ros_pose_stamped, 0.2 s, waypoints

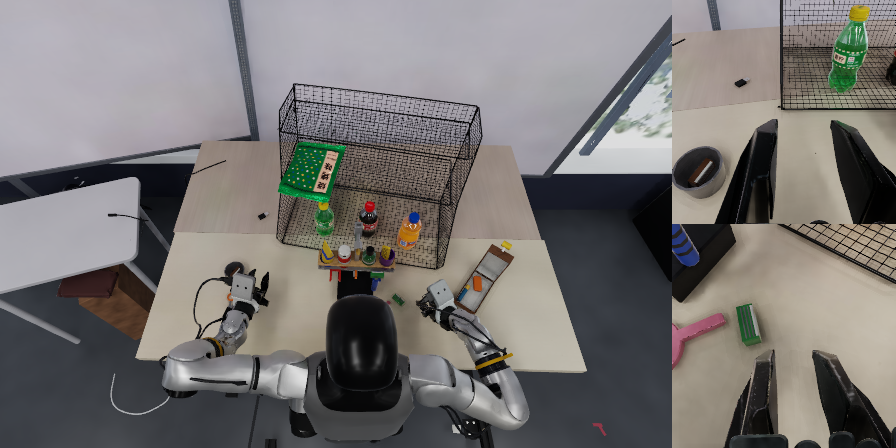R 240 -196 54, 63 41 -67, 50 -86 -6, 22. L 270 240 160, 95 -20 -24, -21 -98 -1, 30. Camera -150 38 1027, 55 1 -83, 0 -100 -1
right_pose: {position: {x: 0.2398, y: -0.1955, z: 0.0537}, orientation: {x: -0.884, y: -0.225, z: -0.387, w: 0.131}}
right_gripper: {position: 0.0223}
left_pose: {position: {x: 0.2704, y: 0.2398, z: 0.1597}, orientation: {x: 0.783, y: -0.084, z: 0.613, w: 0.061}}
left_gripper: {position: 0.0303}

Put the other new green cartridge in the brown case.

right_pose: {position: {x: 0.2401, y: -0.1610, z: 0.0367}, orientation: {x: -0.865, y: -0.325, z: -0.357, w: 0.138}}
right_gripper: {position: 0.0233}
left_pose: {position: {x: 0.2705, y: 0.2396, z: 0.1597}, orientation: {x: 0.783, y: -0.084, z: 0.613, w: 0.062}}
left_gripper: {position: 0.0305}
